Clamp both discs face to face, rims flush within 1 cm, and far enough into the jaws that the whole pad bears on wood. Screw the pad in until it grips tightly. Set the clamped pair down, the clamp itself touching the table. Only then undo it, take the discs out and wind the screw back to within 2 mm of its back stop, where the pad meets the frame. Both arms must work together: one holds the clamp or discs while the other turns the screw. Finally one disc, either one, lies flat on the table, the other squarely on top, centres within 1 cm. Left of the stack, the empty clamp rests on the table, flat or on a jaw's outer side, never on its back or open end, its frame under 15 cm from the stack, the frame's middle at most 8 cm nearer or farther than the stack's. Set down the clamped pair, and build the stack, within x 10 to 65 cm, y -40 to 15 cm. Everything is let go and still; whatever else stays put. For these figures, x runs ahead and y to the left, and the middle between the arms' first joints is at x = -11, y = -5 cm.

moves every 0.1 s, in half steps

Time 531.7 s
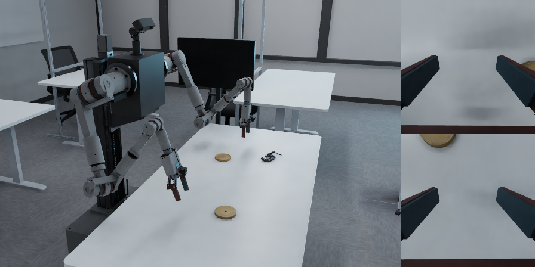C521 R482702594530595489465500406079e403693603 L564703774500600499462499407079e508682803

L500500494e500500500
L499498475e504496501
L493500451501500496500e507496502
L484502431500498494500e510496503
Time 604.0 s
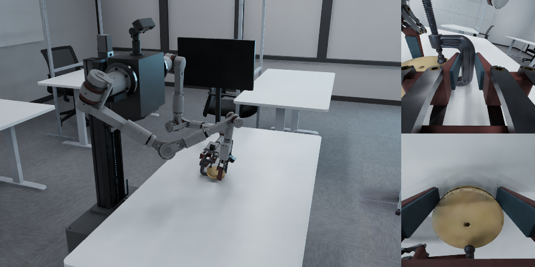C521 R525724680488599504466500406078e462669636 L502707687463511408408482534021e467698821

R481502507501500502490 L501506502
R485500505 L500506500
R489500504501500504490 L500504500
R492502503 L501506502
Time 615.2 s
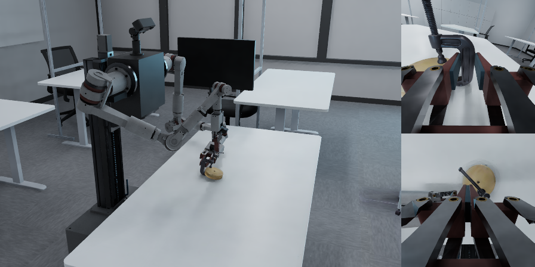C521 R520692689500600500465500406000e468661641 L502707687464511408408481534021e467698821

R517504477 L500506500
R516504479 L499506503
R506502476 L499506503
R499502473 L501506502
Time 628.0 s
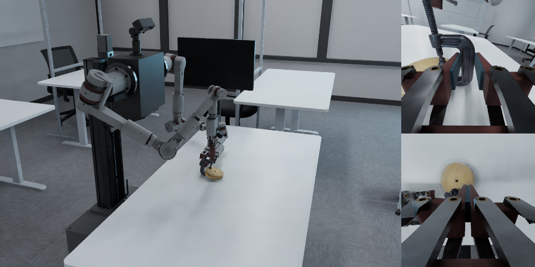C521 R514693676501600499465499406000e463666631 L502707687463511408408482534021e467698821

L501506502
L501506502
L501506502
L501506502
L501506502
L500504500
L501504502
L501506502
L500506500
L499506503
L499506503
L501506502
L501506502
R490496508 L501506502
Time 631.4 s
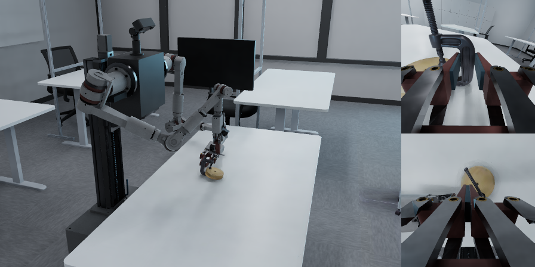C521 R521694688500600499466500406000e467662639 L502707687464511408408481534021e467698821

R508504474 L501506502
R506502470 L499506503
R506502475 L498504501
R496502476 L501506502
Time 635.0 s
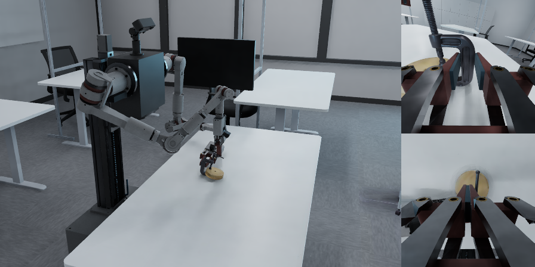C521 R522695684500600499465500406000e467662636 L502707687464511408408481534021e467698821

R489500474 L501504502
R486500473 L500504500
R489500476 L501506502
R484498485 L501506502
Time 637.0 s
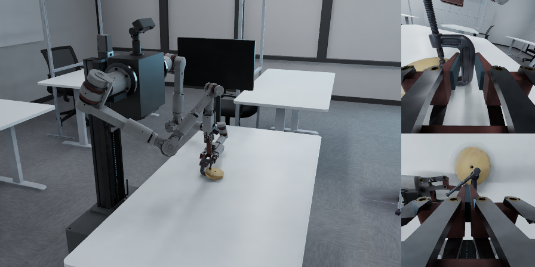C521 R510692689500600499465500406000e464666640 L502707687463511408408481534021e467698821

R523504511 L500506500
R527504509 L498506501
R522504509 L499504503
R521504499 L501506502
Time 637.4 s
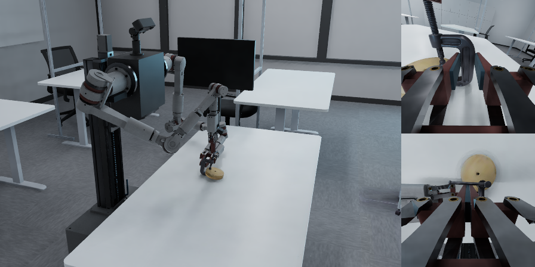C521 R515693691500600500465500406000e466664641 L502707687464511408408481534021e467698821

R524504489 L501506502
R525504487 L501506502
R522504490 L501506502
R515504484 L501504502
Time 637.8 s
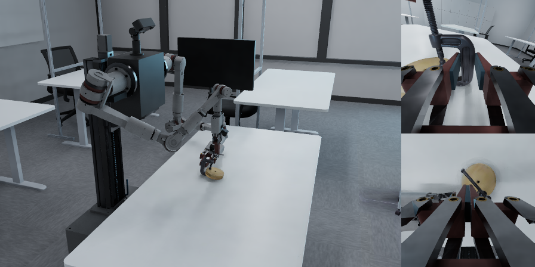C521 R520694689501600499466500406000e467662640 L502707687464511408408481534021e467698821

R510504475 L500504500
R509504473 L498506501
R510504475 L499506503
R501502474 L501506502
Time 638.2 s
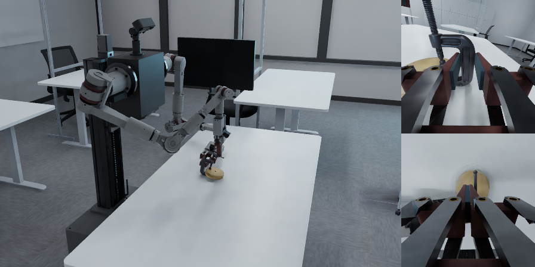C521 R522695684501600499466500406000e467662636 L502707687464511408408482534021e467698821

R490500474 L501506502
R489500474 L501506502
R491500476 L501506502
R485498482 L501504502
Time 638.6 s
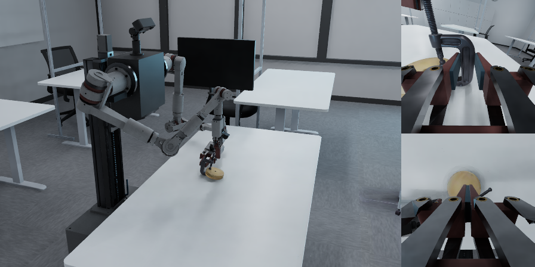C521 R520695678501600499465499406000e466664633 L502707687463511408408482534021e467698821

R477498489 L501506502
R475498490 L501506502
R479498489 L500506500
R478496499 L501506502
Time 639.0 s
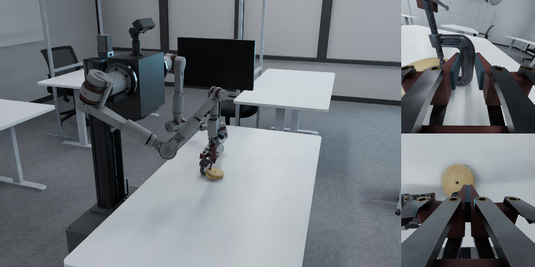C521 R515694676501600499465499406000e463666631 L502707687463511408408482534021e467698821

R476496509 L501504502
R474496511 L500504500
R477496508 L501506502
R485496516 L501506502
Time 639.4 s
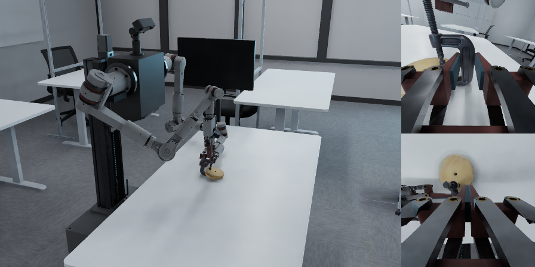C521 R510693677501600499465499406000e462668632 L502707687463511408408482534021e467698821

R489498523 L501506502
R491498527 L501506502
R490496525 L500504500
R498498524 L501506502
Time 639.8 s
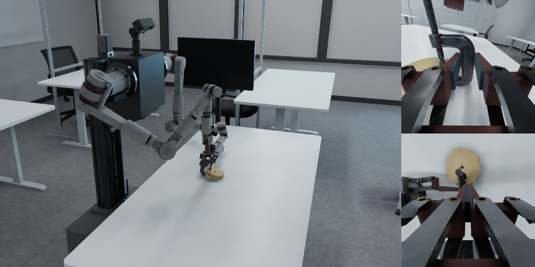C521 R508692683501600499465499406000e462668636 L502707687463511408408482534021e467698821

R507500525 L501506502
R510500526 L501506502
R509500524 L501506502
R515502518 L500506500
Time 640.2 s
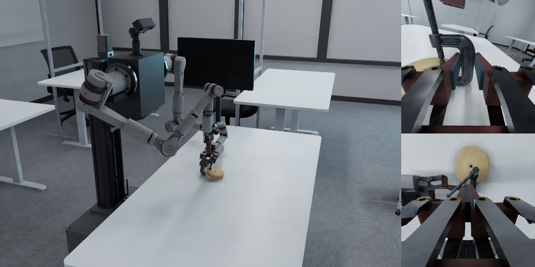C521 R509693688500600499465500406000e463667640 L502707687463511408408481534021e467698821

R524504513 L499506503
R525504510 L501504502
R522502509 L500504500
R522502501 L501506502
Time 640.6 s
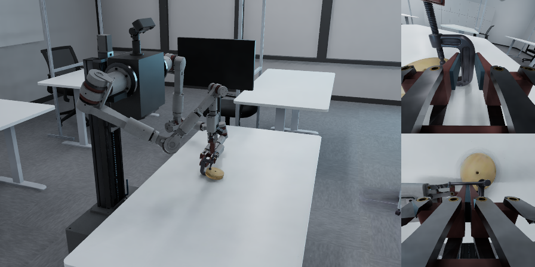C521 R515693690500600500465500406000e465664641 L502707687464511408408481534021e467698821

R525504493 L501506502
R526506490 L499506503
R522506490 L501506502
R515504484 L500504500
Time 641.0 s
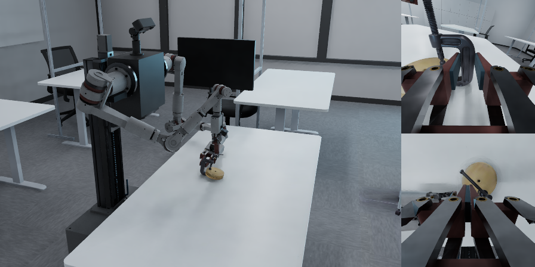C521 R519694689501600500466500406000e467663640 L502707687464511408408481534021e467698821

R513502476 L499506503
R511504472 L501506502
R510504475 L500504500
R502502476 L501506502
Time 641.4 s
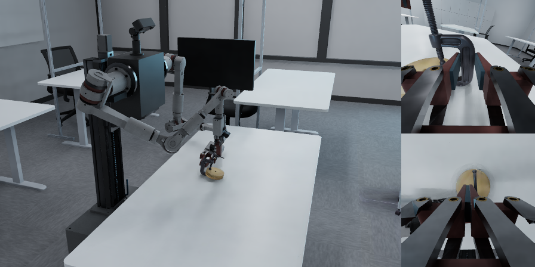C521 R522695684501600499466500406000e467663637 L502707687464511408408481534021e467698821

R493500475 L501506502
R492502473 L501504502
R493502475 L501504502
R484500480 L498506501
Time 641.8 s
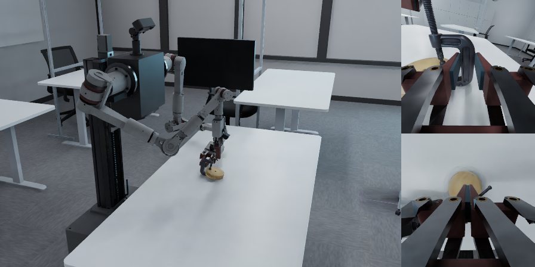C521 R521695679501600499465499406000e466664633 L502707687463511408408482534021e467698821

R478498487 L500506500
R477498489 L501506502
R479498489 L501506502
R488498491 L501506502
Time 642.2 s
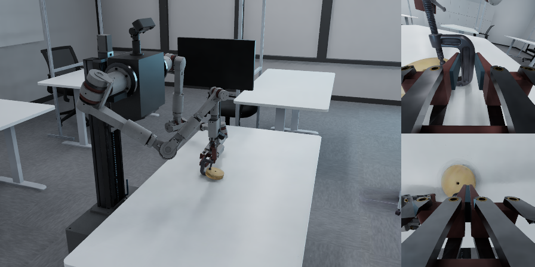C521 R516695676501600499466499406000e464666631 L502707687463511408408482534021e467698821

R489498500 L501504502
R485496505 L501504502
R483498506 L501506502
R485498505 L501506502
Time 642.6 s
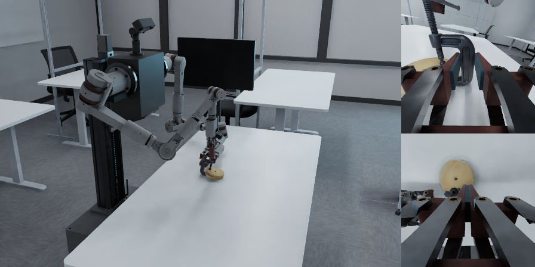C521 R513694677501600499465499406000e463667631 L502707687463511408408482534021e467698821

R485498505 L501506502
R487498505 L501506502
R491498503 L500504500
R496498506 L500506500
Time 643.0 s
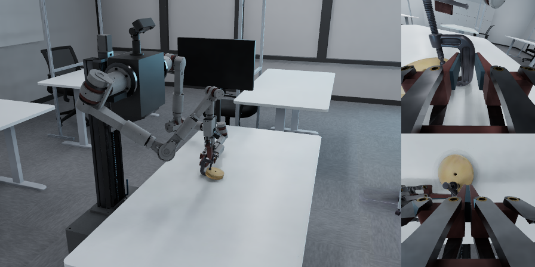C521 R510694677501600499465499406000e462668632 L502707687463511408408482534021e467698821

R496498508 L501506502
R495500508 L501504502
R496500508 L501506502
R496500506 L499506503
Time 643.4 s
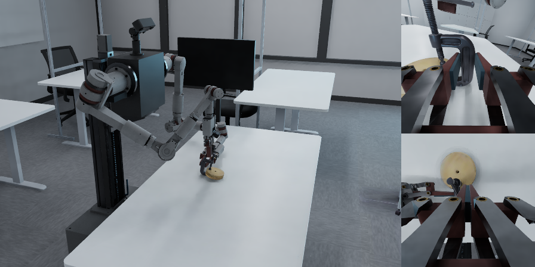C521 R509693679501600499465499406000e462668633 L502707687463511408408482534021e467698821

R496498506 L499506503
R498498505 L501506502
R498500505 L500504500
R499500504 L500506500
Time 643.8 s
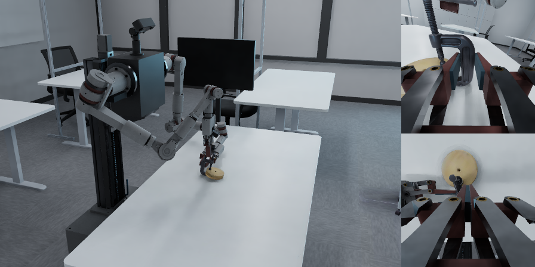C521 R509693680501600499465500406000e462668634 L502707687464511408408482534021e467698821

R498500505 L501506502
R497500503 L501504502
R497500503 L501506502
R498500505 L501506502
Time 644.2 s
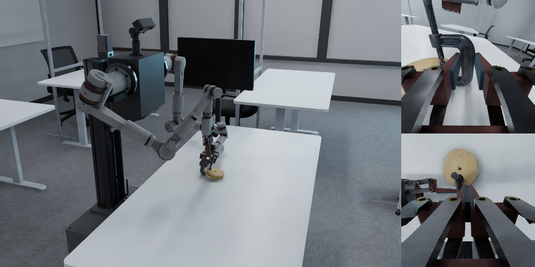C521 R508693681501600499465500406000e462669634 L502707687463511408408482534021e467698821

R499500504 L501506502
R499498504 L501506502
R497498503 L501504502
R497500503 L500504500
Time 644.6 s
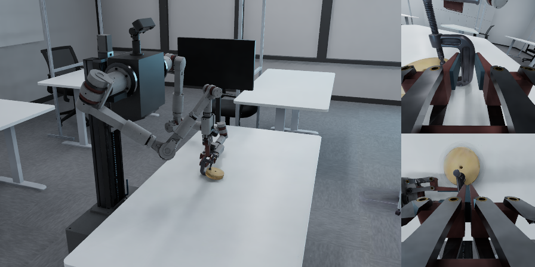C521 R508693682500600499465500406000e462668635 L502707687463511408408482534021e467698821

R499500504 L498506501
R499500503 L499506503
L501506502
L501506502
L501506502
L501504502
L501504502
L501506502
L501506502
L500506500
L500506500
L501504502
L501506502
L501506502
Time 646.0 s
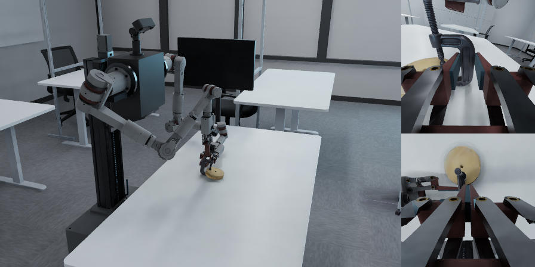C521 R508693682501600499465500406000e462668636 L502707687463511408408481534021e467698821

R504500511 L499504503
R506500523 L499506503
R508500527 L501506502
R507500525 L500504500
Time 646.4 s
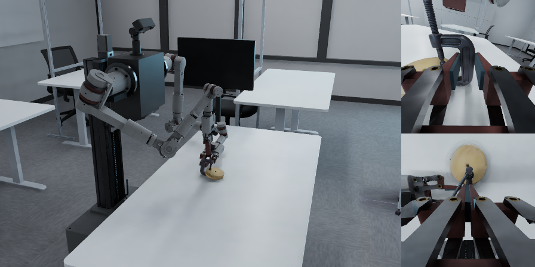C521 R509693687500600499465500406000e463667639 L502707687464511408408482534021e467698821

R515500518 L500506500
R522502513 L501506502
R524502513 L501504502
R520502514 L499506503
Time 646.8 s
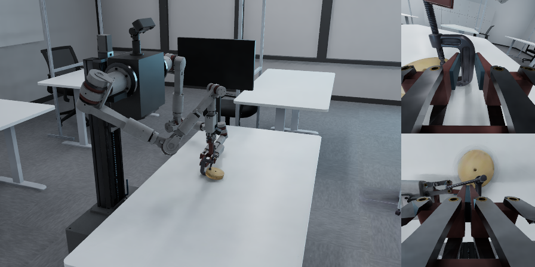C521 R513693690500600499465500406000e464665641 L502707687464511408408481534021e467698821

R520504503 L499506503
R524506496 L500506500
R527504492e515484488 L501506502
R523504494e513486489 L501504502
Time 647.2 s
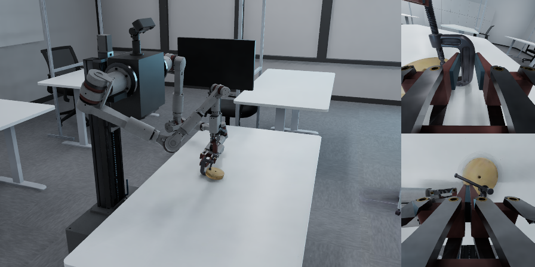C521 R518694690500600500465500406000e466663640 L502707687464511408408481534021e467698821

R518504485 L500504500
R515504477 L499506503
R514504474 L499506503
R513504478 L501506502
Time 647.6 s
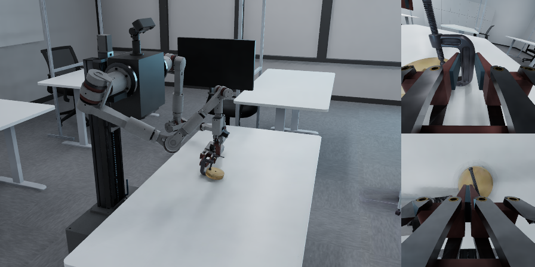C521 R521695686500600499465499406000e467662637 L502707687464511408408482534021e467698821

R504502477 L501506502
R497500474 L500506500
R494502472 L501506502
R495502474 L501506502
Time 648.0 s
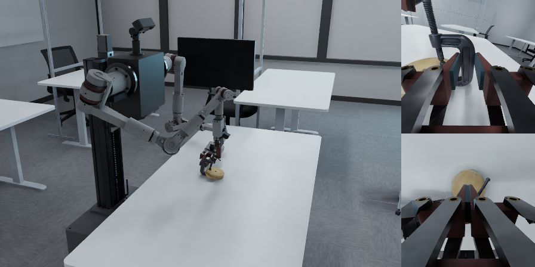C521 R521696681501600499465499406000e466663633 L502707687463511408408482534021e467698821

R486500479 L501504502
R479498484 L499504503
R479498484 L501506502
R480498486 L501506502
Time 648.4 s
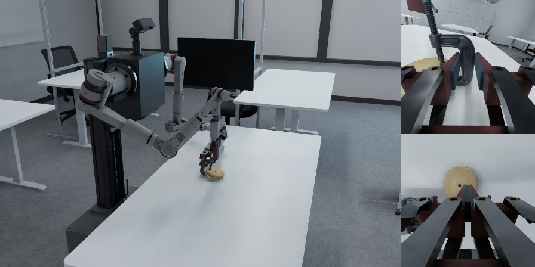C521 R517695677501600499465499406000e464665631 L502707687463511408408482534021e467698821

R479496495e489514506 L501506502
R475496503e490514512 L501506502
R474496505 L501504502
R477496506 L500506500
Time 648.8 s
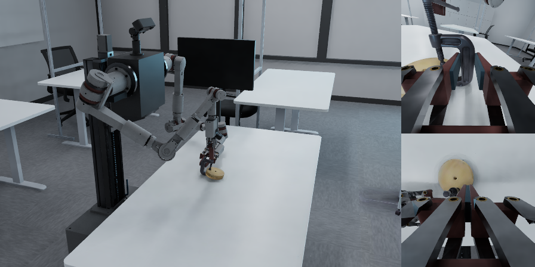C521 R512694676501600499465499406000e462668631 L502707687463511408408482534021e467698821

R481496513 L500506500
R483496519 L501504502
R485496523 L501506502
R486496520 L501506502
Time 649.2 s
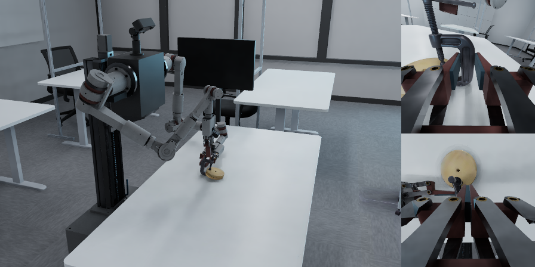C521 R508693680501600499465499406000e461669634 L502707687463511408408482534021e467698821

R494498524 L501506502
R501498527 L501506502
R504498528 L501504502
R503500526 L500504500
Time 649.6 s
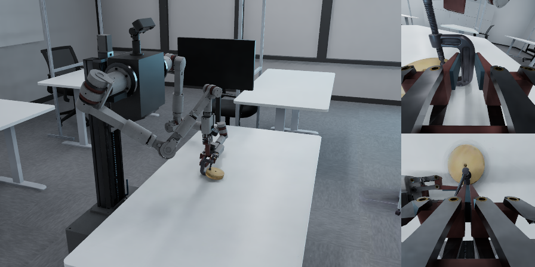C521 R508693686500600499465499406000e462668638 L502707687463511408408482534021e467698821

R512500521 L501506502
R519502517 L501506502
R521502516 L500506500
R518502515e514484503 L501506502
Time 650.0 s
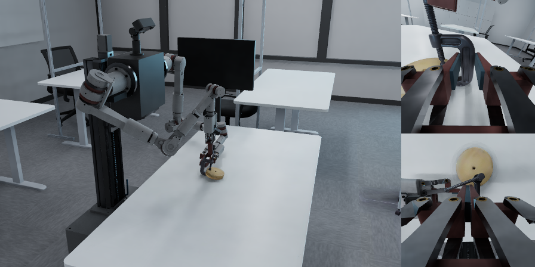C521 R512694690500600499465500406000e464666640 L502707687463511408408482534021e467698821

R522502507e514484497 L501506502
R527504499 L500504500
R526506497 L501504502
R523504498 L501506502
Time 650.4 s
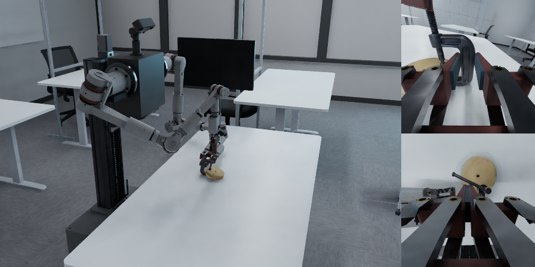C521 R517695690500600500465500406000e466663640 L502707687463511408408482534021e467698821

R519504489 L501506502
R518504481 L501506502
R518504481 L500506500
R516504479 L501504502
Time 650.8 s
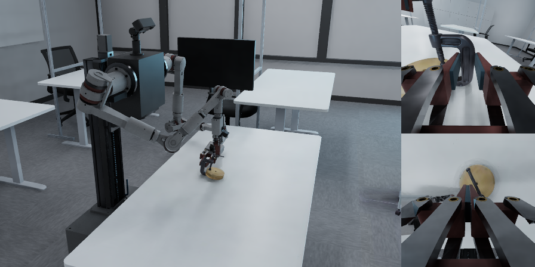C521 R521696687500600499465500406000e467662638 L502707687463511408408482534021e467698821

R506502476 L501504502
R499502475 L498506501
R499502473 L501506502
R499502475 L501506502
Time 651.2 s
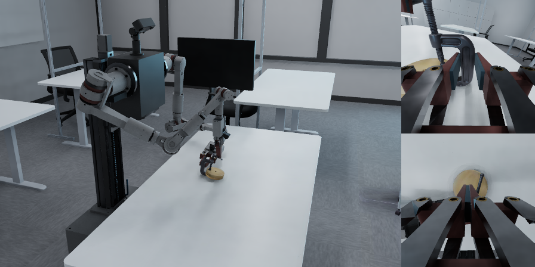C521 R521696683501600499465500406000e467663635 L502707687463511408408483534021e467698821

R492500477 L501506502
R482498479 L501504502
R480498480 L501506502
R483500483 L501506502
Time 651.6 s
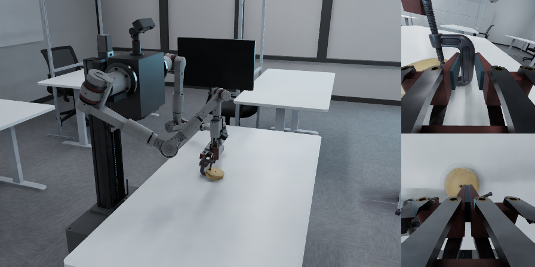C521 R518696677501600499465499406000e465665631 L502707687463511408408483535021e467698821

R480498492 L501504502
R474496499 L501506502
R473496501 L501506502
R477496500 L501504502
